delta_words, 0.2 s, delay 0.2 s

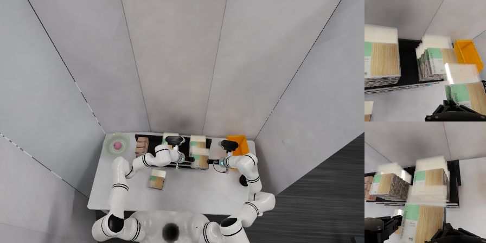R 173 1109 470, -37 86 34, 93 37 5, 0. L 60 1111 484, 42 87 28, 91 -37 -21, 0. Camera 1416, 1 83 56, 100 -1 0

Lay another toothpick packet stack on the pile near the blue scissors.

R left 13 down 4 away 104 ccw 2 tipleft 1 L right 6 down 4 away 97 ccw 1 tipright 2
